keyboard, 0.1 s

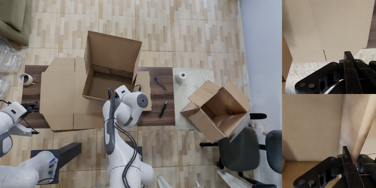R -78 1015 104, -46 89 7, -21 -3 -98, 10. L -504 924 82, 10 89 44, -99 6 11, 0. Camera 1250, 10 98 16, 100 -10 0

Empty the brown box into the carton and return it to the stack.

R> a2 f8 s1 x10
